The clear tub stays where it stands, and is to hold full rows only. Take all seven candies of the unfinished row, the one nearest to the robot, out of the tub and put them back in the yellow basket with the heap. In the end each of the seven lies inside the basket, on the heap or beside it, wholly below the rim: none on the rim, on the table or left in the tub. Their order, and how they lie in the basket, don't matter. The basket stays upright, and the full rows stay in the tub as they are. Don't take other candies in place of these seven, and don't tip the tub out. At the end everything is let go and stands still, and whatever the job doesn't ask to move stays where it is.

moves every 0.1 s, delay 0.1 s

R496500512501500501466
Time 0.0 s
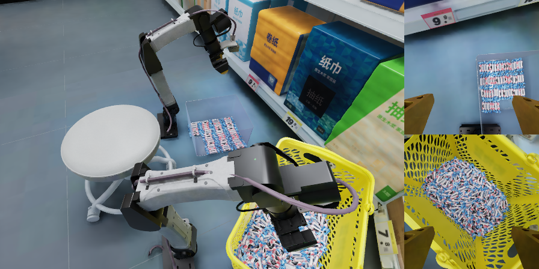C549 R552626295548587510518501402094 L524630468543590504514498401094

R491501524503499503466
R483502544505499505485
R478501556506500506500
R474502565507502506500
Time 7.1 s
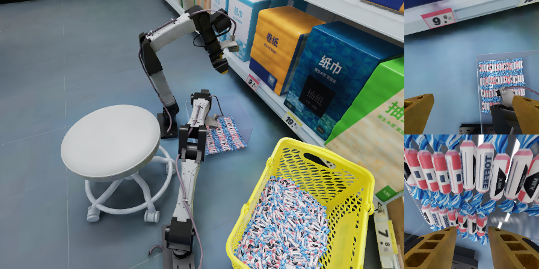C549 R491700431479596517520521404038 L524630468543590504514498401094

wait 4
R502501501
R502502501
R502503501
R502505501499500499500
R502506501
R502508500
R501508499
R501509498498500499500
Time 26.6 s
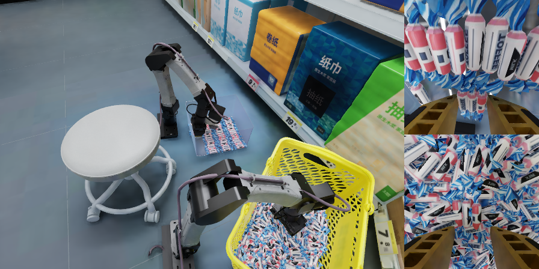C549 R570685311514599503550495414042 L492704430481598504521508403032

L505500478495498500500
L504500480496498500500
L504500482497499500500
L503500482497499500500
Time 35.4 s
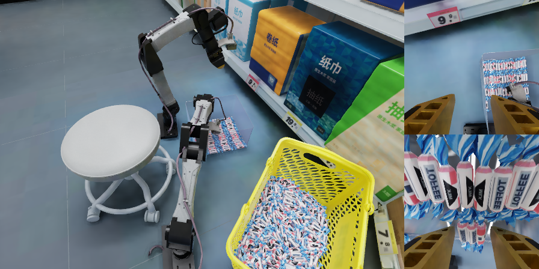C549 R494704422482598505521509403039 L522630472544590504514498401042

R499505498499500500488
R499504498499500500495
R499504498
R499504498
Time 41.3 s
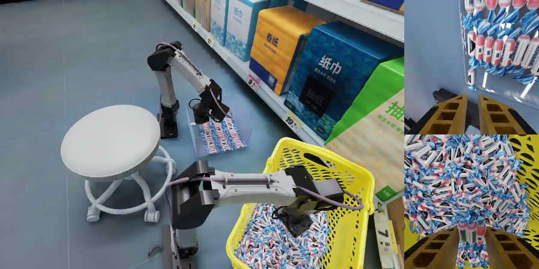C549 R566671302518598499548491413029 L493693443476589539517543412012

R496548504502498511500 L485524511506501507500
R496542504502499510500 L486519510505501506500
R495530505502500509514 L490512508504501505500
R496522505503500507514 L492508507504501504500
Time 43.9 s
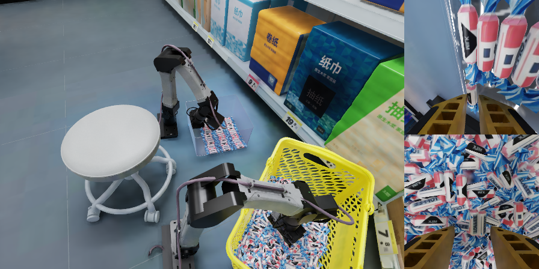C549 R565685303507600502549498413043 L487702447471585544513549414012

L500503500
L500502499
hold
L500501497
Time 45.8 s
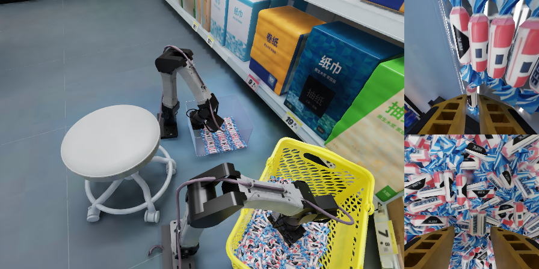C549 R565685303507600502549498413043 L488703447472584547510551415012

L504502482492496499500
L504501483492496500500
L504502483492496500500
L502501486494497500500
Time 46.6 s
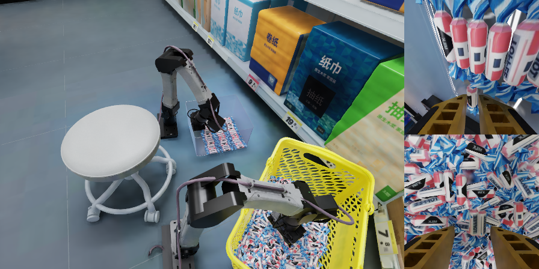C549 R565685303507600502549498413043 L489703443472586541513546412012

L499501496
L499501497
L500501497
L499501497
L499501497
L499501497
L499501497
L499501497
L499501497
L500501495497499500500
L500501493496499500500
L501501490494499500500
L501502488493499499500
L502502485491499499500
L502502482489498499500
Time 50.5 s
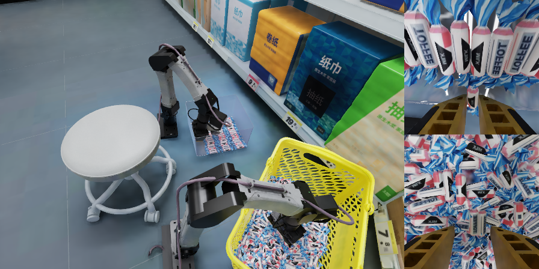C549 R565685303507600502549498413043 L493704422480598501522505403011

L500500505
L501500503
hold
hold
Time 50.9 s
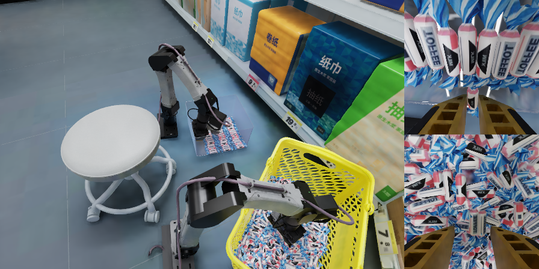C549 R565685303507600502549498413043 L493704423481598502521506403011

hold
hold
R500489500500500498500 L499500500500500501519
R500477500500500497500 L499499500500500500519
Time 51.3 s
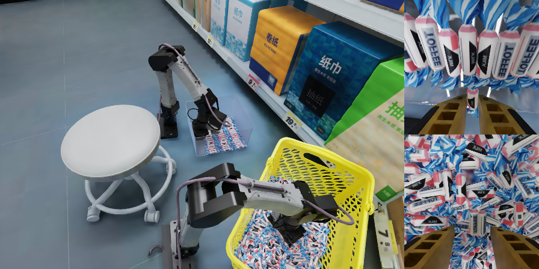C549 R565685303507600502549498413043 L493704423481598502521506402025

R500454503501500494500 L499498500500500500509
R504431506502500488500 L499497500
R509410513503501482500 L502489501500499499500
R506403518504502481500 L504481503500499497500
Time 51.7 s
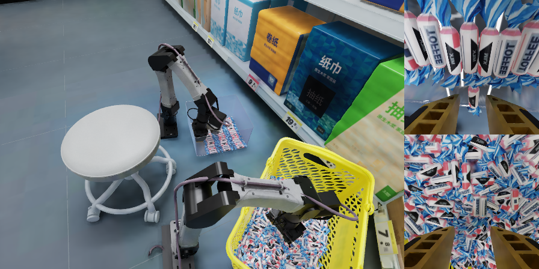C549 R563671303509600502549497413043 L492703423479598503521507402030

R497408529505502483480 L512465504499500493500
R491414536506502485480 L521452504498500488500
R483423547507503487491 L528440505497500484500
R479430554508505488500 L529434508498501482500
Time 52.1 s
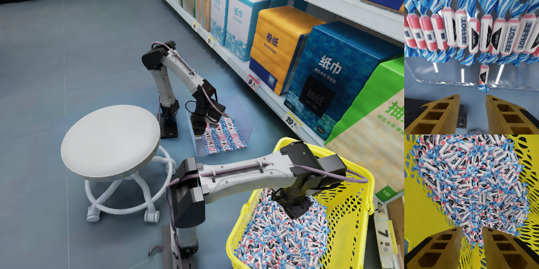C549 R560646314520598506549495413023 L493689426485599503522506403030

R472444562509507491500 L530431511500501482500
R469455564510509494500 L530431513501501481500
R466472566510510498500 L530432516502502480500
R466483568510511500500 L530433519502502479500
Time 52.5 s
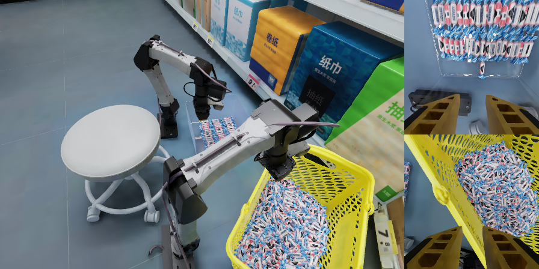C549 R550632337525596514549500413023 L500667431502600503523502403030

R466496569509512503500 L531436528503503480500
R465501569509512505500 L530440536503503481500
R466506568509513505500 L529447545504505483500
R467508568510512505500 L528451549504507484500
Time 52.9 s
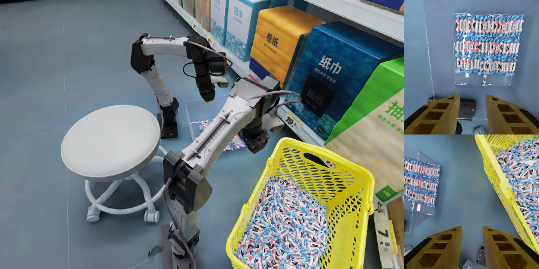C549 R537635361519596519545509411023 L509649443522598505526499403030

R466511568509512505500 L527456552503510486500
R465514567509511506500 L527460550502512487500
R465518566508510507500 L526467545501514490500
R464522565507509508500 L527471540500514490500
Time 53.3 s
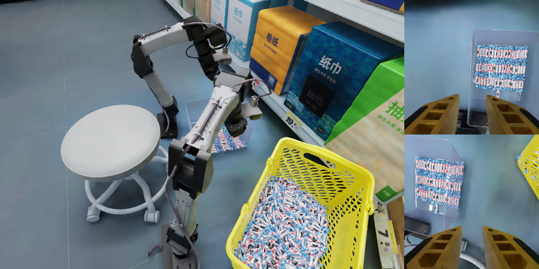C549 R526643383514596523538516409023 L515636463534594510526500403030

R462527563506508509500 L524477529500513491500
R460531562505507510500 L521481520499512492500
R460536557503507511500 L517485509499510493500
R461540554502506512500 L514489502499507494500
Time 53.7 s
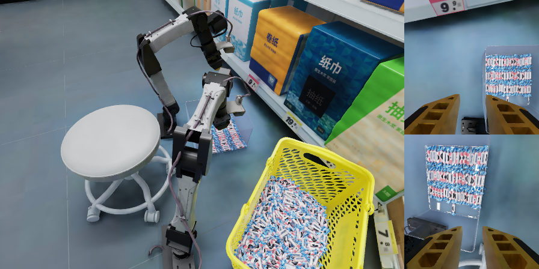C549 R513660405506597524530521407023 L519632473539592507518500402030

R462546547499505513500 L511492498499505495500
R463550543498504513500 L510492499499503495500
R466550535497503512500 L510492499499502496500
R468548529496502511500 L509492499499502496500
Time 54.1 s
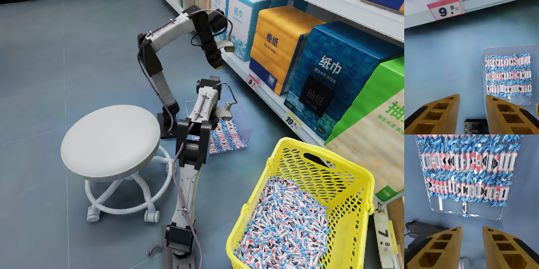C549 R503680417494599516524517404023 L520631472541591506515499401030

R473541522496502510500 L508494500499501496500
R476537518496501509500 L505497500
R479530513496500508500 L503498500
R481526510497500507500
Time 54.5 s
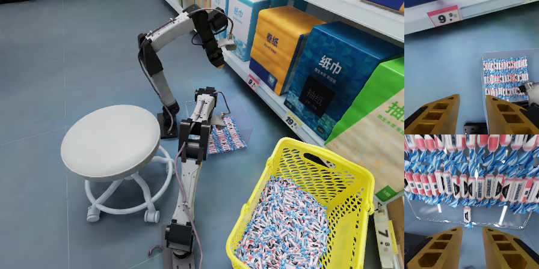C549 R499696421487599509521512403023 L522630472543590504514498401030

R483518507498499506500
R485513506498499505500
R488504507500499503500
R490499507
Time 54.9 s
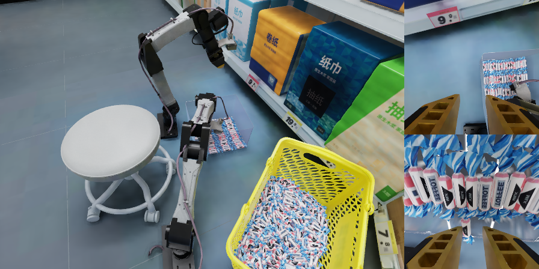C549 R497702421483598505520509402023 L522630472543590504514498401030

R491495506
R491494505
R491495504
R491495504
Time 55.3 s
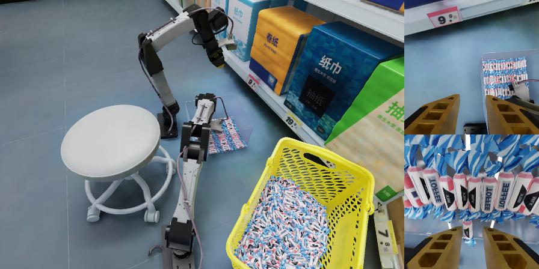C549 R496701422482598506520510403023 L522630472543590504514498401030

R492496504
R496498503
hold
hold
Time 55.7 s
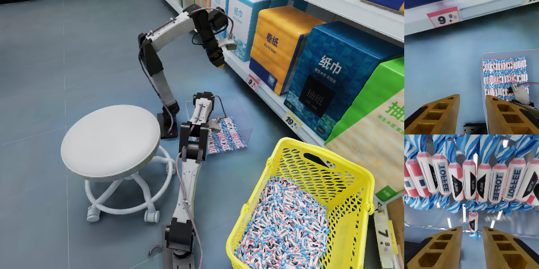C549 R494700423482598507521511403023 L522630472543590504514498401030

hold
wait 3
R501501500
R500503500499500500500
R500505500
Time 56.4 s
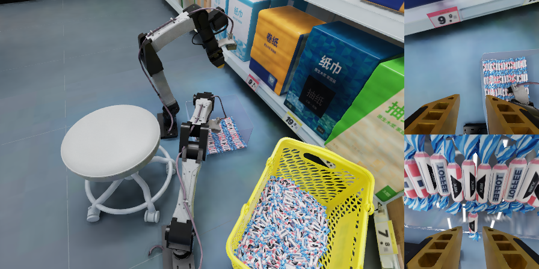C549 R494701423482598507521510403023 L522630472544590504514498401030

R500507500
R500507500
R500507499
R500508499
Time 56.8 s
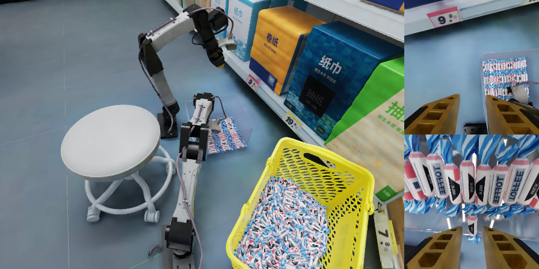C549 R494702422481598506521510403023 L522630472544590504514498401030

R500509499
R500511497
R500512496
R500512495
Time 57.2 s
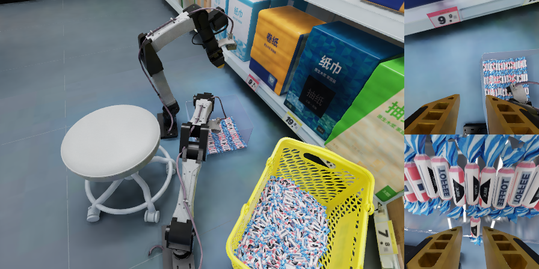C549 R494703423482598507521511403023 L522630472544590504514498401030

R500509496
R500508496498500500495
R500508496498500500495
R500508496498500500495
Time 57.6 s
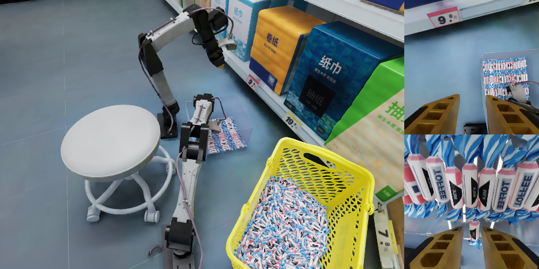C549 R494703423482598507521511403018 L522630472544590504514498401030

R500508496498500500495
R500507496498500500495
R500505497499500500495
R500504497499500500495
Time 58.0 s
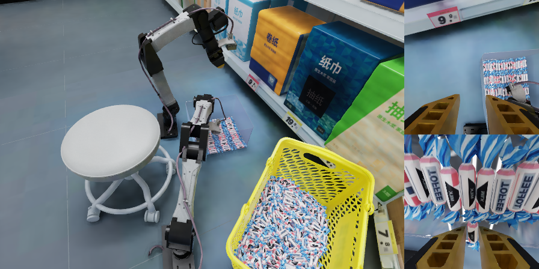C549 R494704423481598506521510403011 L522630472543590505514498401030

R500504497499500500495
R500504498499500500495
R500504498499500500495
R500504498499500500495
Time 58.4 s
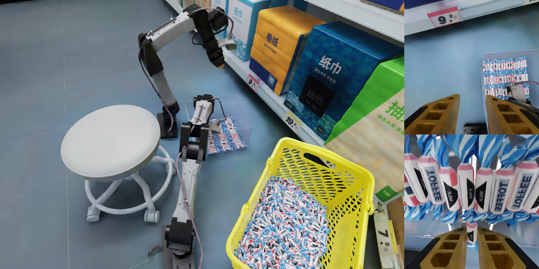C549 R494704423481598506521510403010 L522630472543590505514498401030

R500498497499499500508
R501492497
R506479494501499498500
R510466492503499496500
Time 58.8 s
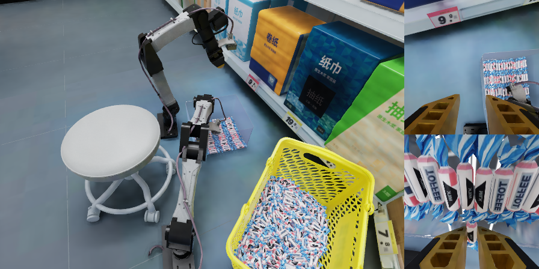C549 R494704421481598504521508403010 L522630472543590505514498401030

R509467494504499497500
R508468499505499497500
R508470502506499496500
R508473502505499497500
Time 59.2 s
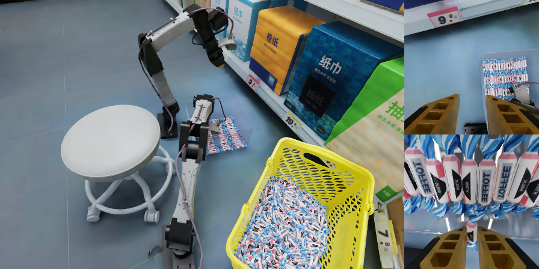C549 R494702419481598503521507402010 L522630472543590505514498401030

R508474502505499497500
R508473504506499497500
R508475504506499497500
R506482503504499497500
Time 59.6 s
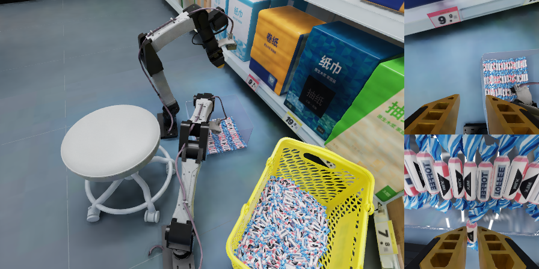C549 R496696420483598508522512403010 L522630472543590505514498401030

R503494500
R501503500
R499504499
R499504499
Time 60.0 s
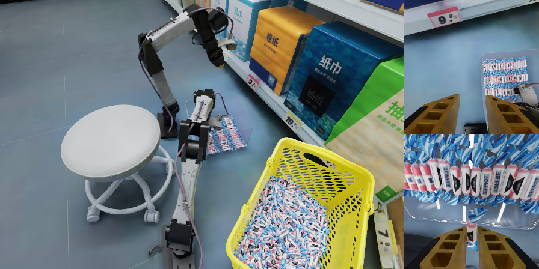C549 R496695421485598509522512403010 L522630472543590505514498401030

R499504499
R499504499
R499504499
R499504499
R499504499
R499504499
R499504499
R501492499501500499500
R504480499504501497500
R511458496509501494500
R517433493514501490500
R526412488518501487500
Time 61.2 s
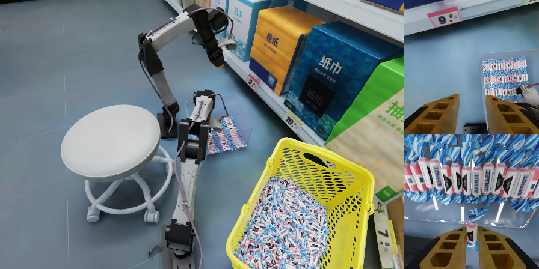C549 R497690417488599510523512403010 L522630472543590505514498401030

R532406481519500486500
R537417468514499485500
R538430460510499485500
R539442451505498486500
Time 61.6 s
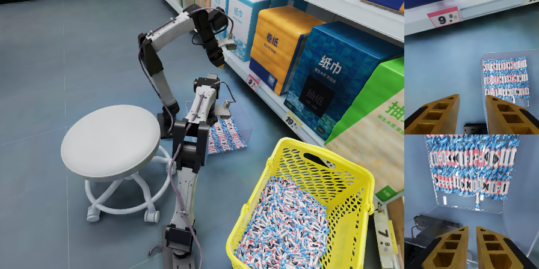C549 R507662409501596527525526407007 L522630472543590505514498401030

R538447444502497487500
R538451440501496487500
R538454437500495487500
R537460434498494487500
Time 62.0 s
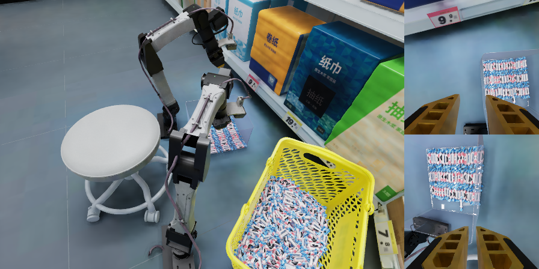C549 R521645386513596527529522407007 L522630472543590505514498401030

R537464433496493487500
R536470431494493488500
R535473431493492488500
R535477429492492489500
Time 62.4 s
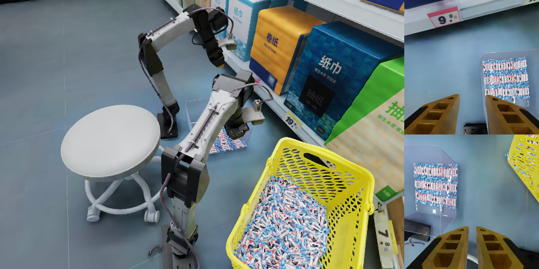C549 R533635362522595521533513407007 L522630472543590505514498401030

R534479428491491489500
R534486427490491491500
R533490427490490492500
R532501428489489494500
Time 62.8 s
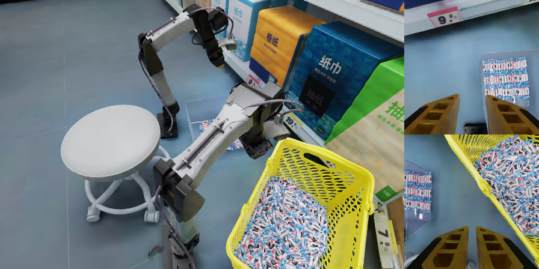C549 R544631340528595514535503406007 L522630472543590505514498401030

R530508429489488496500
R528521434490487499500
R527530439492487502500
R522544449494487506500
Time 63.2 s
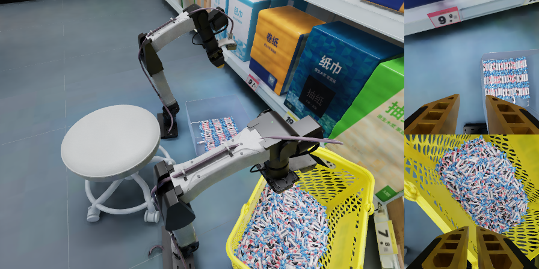C549 R555638314528596502538491408007 L522630472543590505514498401030

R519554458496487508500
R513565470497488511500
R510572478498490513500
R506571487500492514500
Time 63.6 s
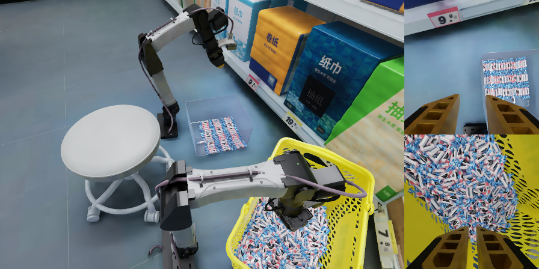C549 R561661298517599498546490412007 L522630472543590505514498401030

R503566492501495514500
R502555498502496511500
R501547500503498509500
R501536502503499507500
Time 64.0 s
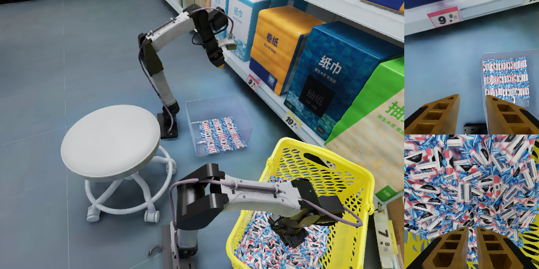C549 R561677296505600497550494414007 L522630472543590505514498401030

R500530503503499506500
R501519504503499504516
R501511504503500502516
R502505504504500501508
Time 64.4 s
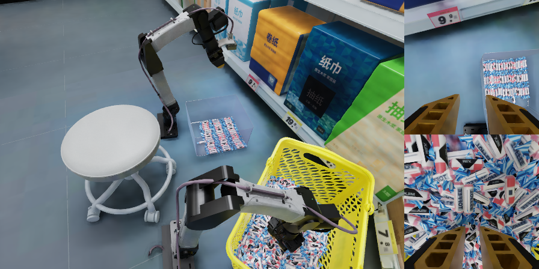C549 R561684296501600496551497414023 L522630472543590505514498401030

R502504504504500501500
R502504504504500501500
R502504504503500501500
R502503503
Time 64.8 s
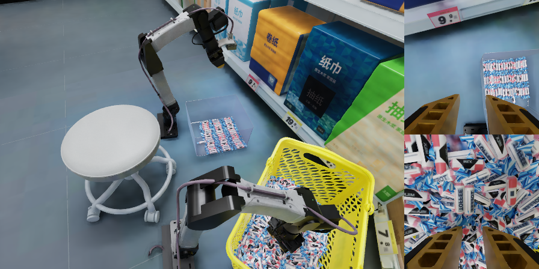C549 R561685296499600498551498414023 L522630472543590505514498401030

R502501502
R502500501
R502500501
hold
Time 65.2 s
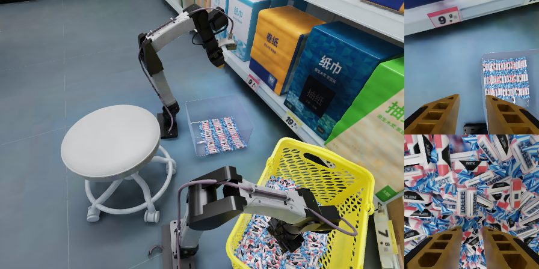C549 R561685297499600499551500414023 L522630472543590505514498401030

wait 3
R501486500500500497500
R501474500500501494500
R502449503501501490500
R503426506502501484500
R504409514503501479500
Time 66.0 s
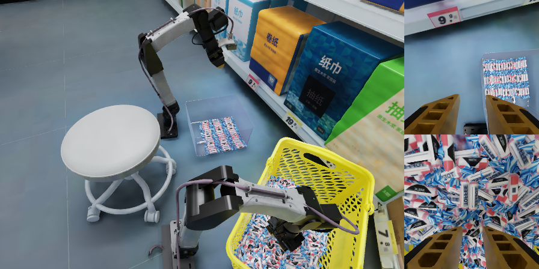C549 R560676297503600500551498414023 L522630472543590505514498401030

R499406521503502479500
R491412534505503482500
R486419542506504484500
R479431553508506487500
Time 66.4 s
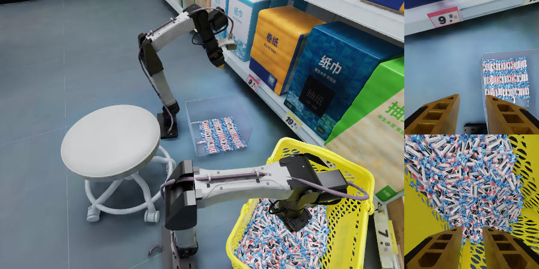C549 R558645309522598504552492415023 L522630472543590505514498401030

R474440560509508489500
R468455566510510493500
R466466567510512496500
R465480568510514499500
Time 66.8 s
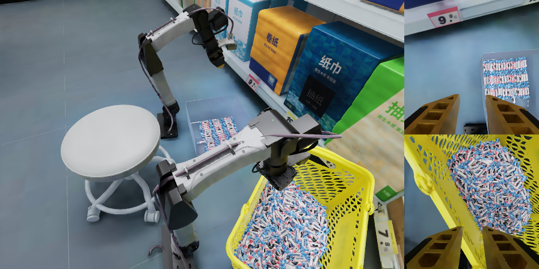C549 R548633330527596513552497415023 L522630472543590505514498401030

R467491569510515502500
R467504569509516505500
R468509568509516506500
R469512569510515506500
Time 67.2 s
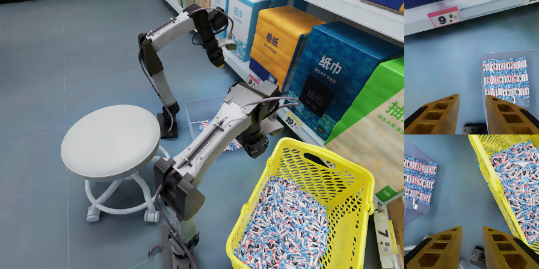C549 R536634356522596520548507412023 L522630472543590505514498401030

R469514569510514506500
R467519568509513508500
R466522567508513509500
R465528566506512510500
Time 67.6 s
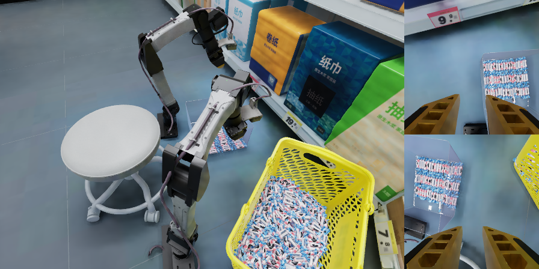C549 R525642380516595526540517410023 L522630472543590505514498401030

R464531565504511510500
R463538560502510510500
R464543557500509510500
R465551549496509511500
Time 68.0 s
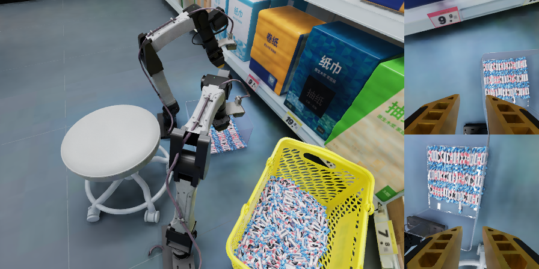C549 R514658401508596525533521408023 L522630472543590505514498401030

R467556544494508511500
R471559534492507510500
R474558526490506509500
R479551517490505507500
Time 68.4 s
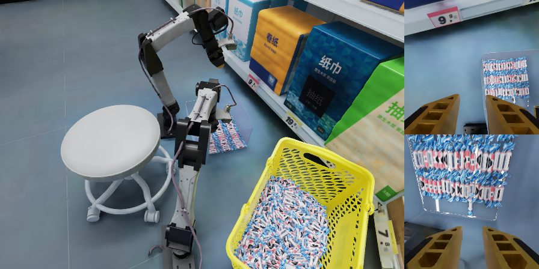C549 R504682414497599513525513404023 L522630472543590505514498401030

R481546510490504506500
R484538503490503505500
R487532502491502504500
R490524501493501503500
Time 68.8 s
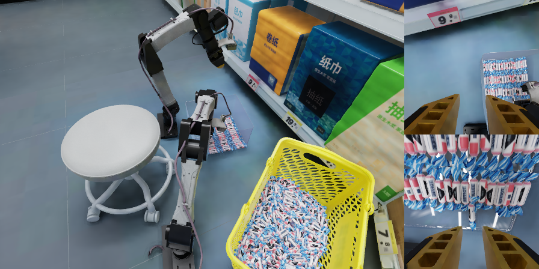C549 R501696415491600502523504403023 L522630472543590505514498401030

R491519501495501502500
R492509500497501501500
R493502500
R494498501
